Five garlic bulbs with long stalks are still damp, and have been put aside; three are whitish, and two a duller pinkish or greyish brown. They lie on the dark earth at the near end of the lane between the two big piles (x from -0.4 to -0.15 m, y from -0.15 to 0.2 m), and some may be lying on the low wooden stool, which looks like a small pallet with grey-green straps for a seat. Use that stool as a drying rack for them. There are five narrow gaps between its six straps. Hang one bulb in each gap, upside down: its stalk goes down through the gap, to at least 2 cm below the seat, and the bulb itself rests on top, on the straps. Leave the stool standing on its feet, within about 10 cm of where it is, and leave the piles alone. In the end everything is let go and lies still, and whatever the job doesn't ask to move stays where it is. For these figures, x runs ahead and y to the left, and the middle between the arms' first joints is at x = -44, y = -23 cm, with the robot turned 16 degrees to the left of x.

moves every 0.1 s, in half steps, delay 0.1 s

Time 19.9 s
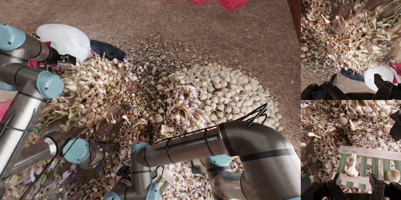C560 R473727269517591537587503452073 L390643388500587550400500501087

R494540510497488494500
R499524506497496496500
R498512503
R499506502
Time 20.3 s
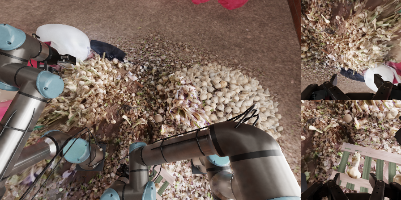C560 R473732270518591537590501456073 L390643388500587550400500501087

hold
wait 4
R501504503513506493500
R504508505524514486500
R505514507533518482500
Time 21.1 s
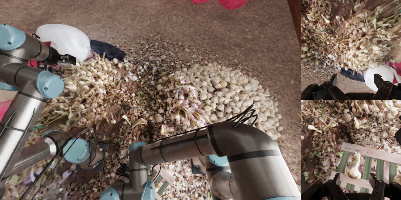C560 R473733271520590538589500454073 L390643388500587550400500501087

R505516507537520479500
R505520507533518482500
R505522507529516484500
R503524506520510488500
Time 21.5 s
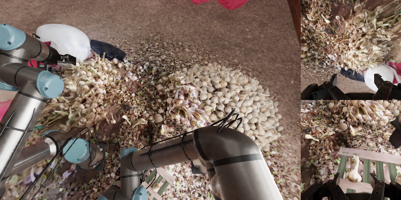C560 R474735272531582548585499447073 L390643388500587550400500501087

R504526505513506493500
R504526505508504498500
R504526505
R503528504
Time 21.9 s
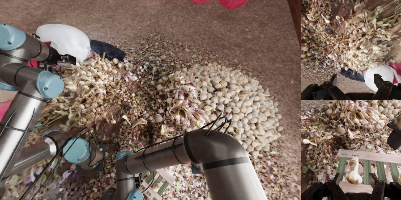C560 R474738272534579551583500445073 L390643388500587550400500501087

R504528505
R504526505
R503522504
R503518504
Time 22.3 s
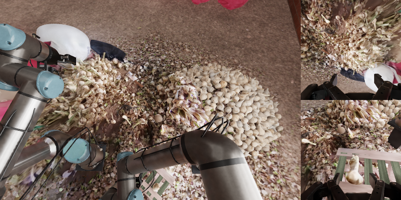C560 R474741273534579552583501444073 L390643388500587550400500501087

R503516504
R503510504500498500460
R501506503500498500460
R502504501500498500460
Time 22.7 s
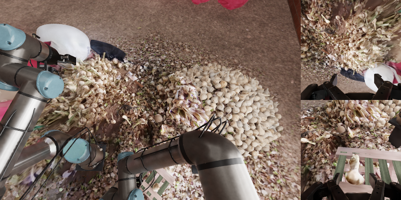C560 R475743273534579552583501444072 L390643388500587550400500501087

hold
R500502500501500498460
R500500500501500498460
R500500500501500498460
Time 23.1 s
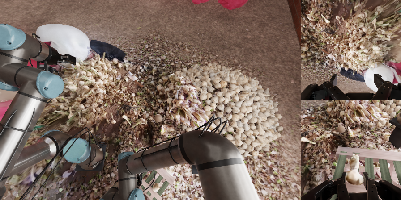C560 R475743273534579552583500445043 L390643388500587550400500501087

R500500500500500500460
hold
hold
hold
hold
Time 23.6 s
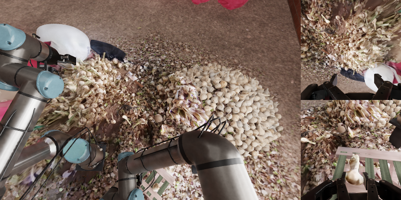C560 R475744273534578552583500445043 L390643388500587550400500501087

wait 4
R500474500
R500450500
R500414500
R498384499
R509378496482494495490
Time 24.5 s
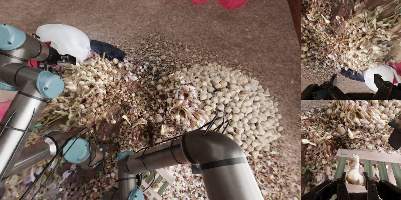C560 R475739273534578552583500445043 L390643388500587550400500501087

R520378493464486491490
R536404488434472486490
R552430485411462482490
R563456482394452484490
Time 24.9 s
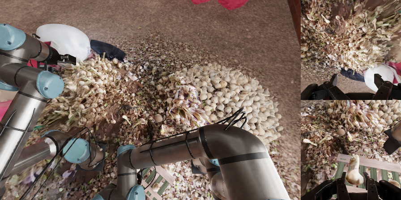C560 R478724272535585540587487452043 L390643388500587550400500501087

R568474481383444487490
R567482478378440496490
R568488476377440502490
R568490476376440513490
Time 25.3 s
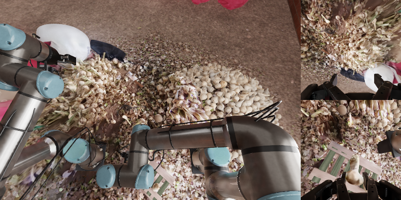C560 R486721270536593503592465486043 L390643388500587550400500501087

R568490476375440519490
R568492476374442528490
R568494476376446534490
R565498479382452539490
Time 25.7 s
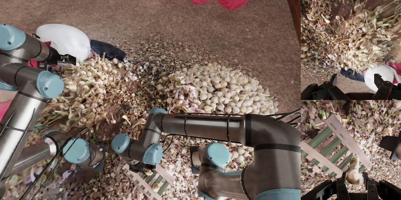C560 R495721268534586463593474526043 L390643388500587550400500501087

R562500480389458543490
R546514484413470536490
R532528488439480528490
R518526492462490518490
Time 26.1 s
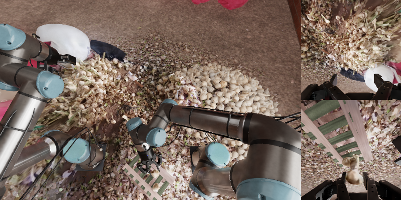C560 R502722266531569435588504547043 L390643388500587550400500501087

R510520494481494510490
R506512497490498506490
R503506499
hold
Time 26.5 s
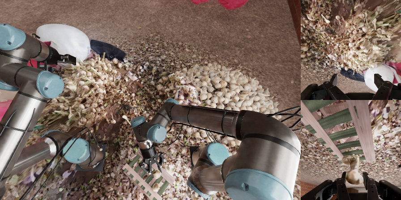C560 R504724265530565430587512548043 L390643388500587550400500501087

hold
hold
hold
hold
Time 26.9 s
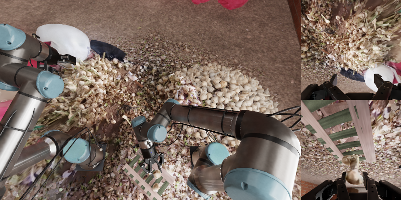C560 R504725265529565430587513548043 L390643388500587550400500501087

hold
R499508502
R497514505
R497522505
R497528505499500497490
R498530503
R499532502
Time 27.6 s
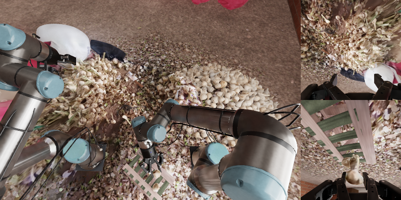C560 R503727266529564429587513548043 L390643388500587550400500501087

R500532500
R503532499
R504532497
R505532496
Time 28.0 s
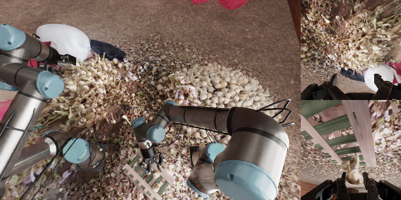C560 R503731266530564429587512548043 L390643388500587550400500501087

R505526496
R505524496
R505524496
R503528495
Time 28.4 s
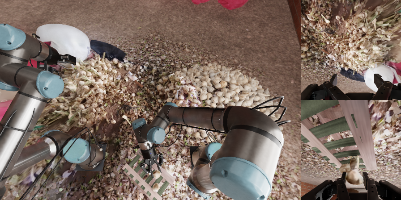C560 R503734266530564429587512548043 L390643388500587550400500501087

R502530497
R502524497
R501526498
R501526498
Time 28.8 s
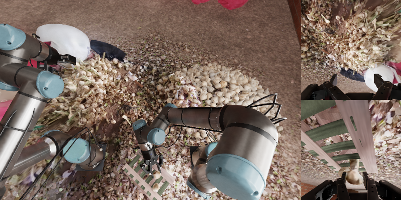C560 R504738265530564429587512548043 L390643388500587550400500501087

R501522498
R501522498
R498522499
R498522499
